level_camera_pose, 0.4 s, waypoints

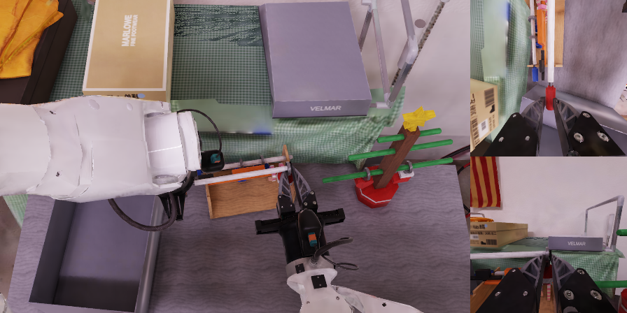R 93 829 372, -16 0 99, 99 0 16, 9. L -104 813 347, -2 98 21, 16 21 -96, 16. Camera 876, 0 90 44, 100 0 0
R523707343484500599599500516009 L474703337498598521516521404016

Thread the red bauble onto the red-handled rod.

R523707343484501599599501516000 L477704337497598521516522404000
